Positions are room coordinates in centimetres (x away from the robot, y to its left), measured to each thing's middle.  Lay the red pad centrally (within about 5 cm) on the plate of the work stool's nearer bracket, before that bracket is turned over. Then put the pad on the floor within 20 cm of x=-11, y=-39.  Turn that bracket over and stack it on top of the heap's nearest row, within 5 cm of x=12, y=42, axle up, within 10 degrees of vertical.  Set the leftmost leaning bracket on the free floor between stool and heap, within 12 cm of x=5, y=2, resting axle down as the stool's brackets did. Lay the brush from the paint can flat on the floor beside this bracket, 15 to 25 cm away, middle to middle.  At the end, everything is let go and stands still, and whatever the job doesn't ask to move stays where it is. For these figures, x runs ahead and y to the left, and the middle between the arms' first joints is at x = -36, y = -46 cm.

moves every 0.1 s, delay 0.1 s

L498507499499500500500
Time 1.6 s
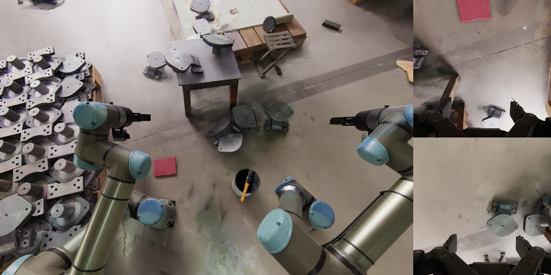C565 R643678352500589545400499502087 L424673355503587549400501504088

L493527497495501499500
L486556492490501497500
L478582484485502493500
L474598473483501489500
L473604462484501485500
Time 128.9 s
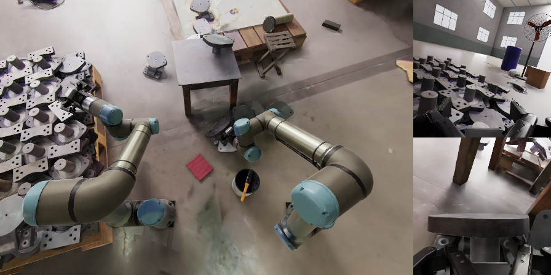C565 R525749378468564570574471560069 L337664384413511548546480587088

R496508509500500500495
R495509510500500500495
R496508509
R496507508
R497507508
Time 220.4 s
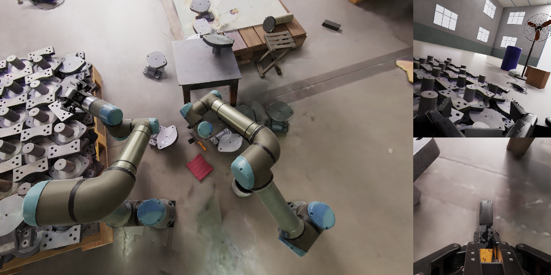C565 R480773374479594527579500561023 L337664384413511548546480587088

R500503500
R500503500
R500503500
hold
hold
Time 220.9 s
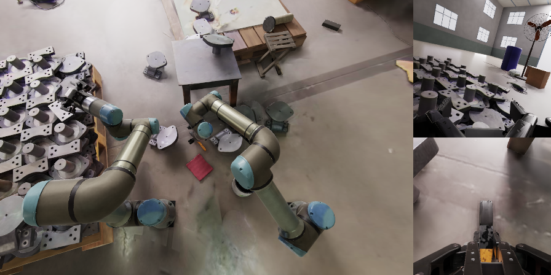C565 R480774374479594527579500561023 L337664384413511548546480587088

hold
hold
R500500500500500500521
R500500500500500500521
R500500500500500500521
R500500500500500500514
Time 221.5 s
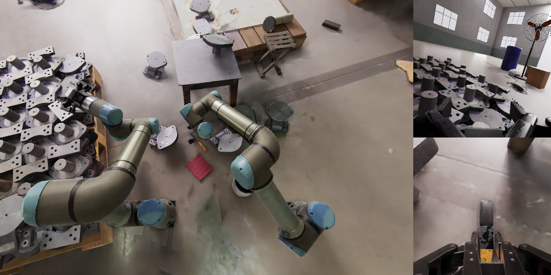C565 R480774374479594527579500561041 L337664384413511548546480587088

hold
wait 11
R500494500
R500488500
R500484500
R500481500501500501526
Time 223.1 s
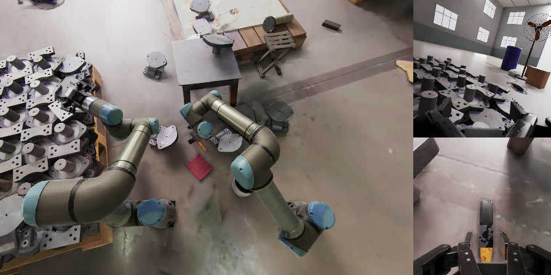C565 R480772373480594526579500561044 L337664384413511548546480587088

R501481499501500501526
R502480498500500500526
R502481497500500500514
R501481498
R501481498
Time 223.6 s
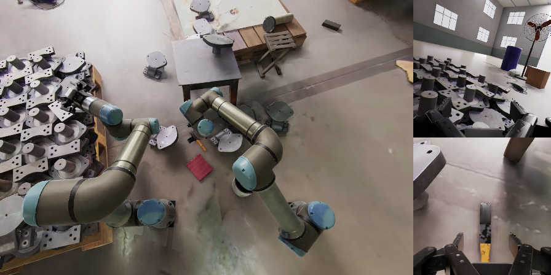C565 R481764373479594527579500561070 L337664384413511548546480587088

R501485498
R501484498501500500517
R502483497500500500517
R503481495500500500517
R503481495500500501505
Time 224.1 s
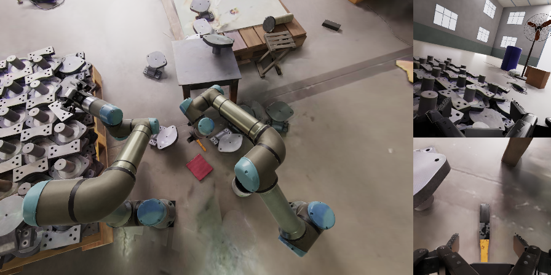C565 R482758371480594526579500562087 L337664384413511548546480587088

R503481496
R503482496
R503481496
R502486497
R501492499
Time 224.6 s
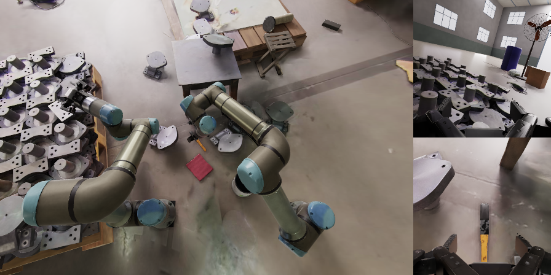C565 R483751369479594526579500562087 L337664384413511548546480587088

R500497500
R499498500
R499498500
R499498500
hold
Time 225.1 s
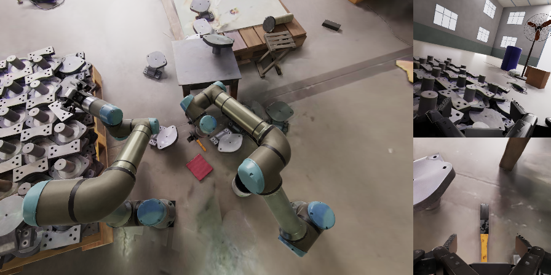C565 R483751369479594526579500561087 L337664384413511548546480587088

hold
hold
hold
hold
hold
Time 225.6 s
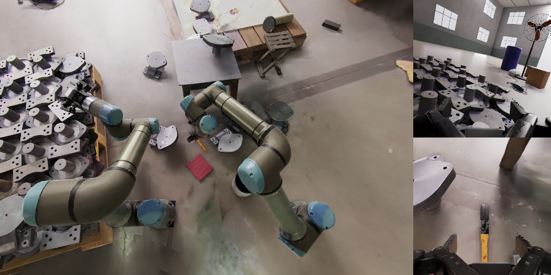C565 R483751369479594527579500561087 L337664384413511548546480587088

hold
hold
hold
hold
hold
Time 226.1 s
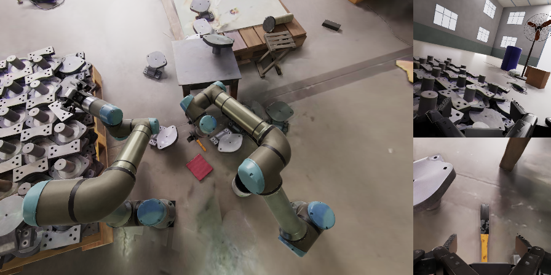C565 R483751369479594527579500561087 L337664384413511548546480587088

done
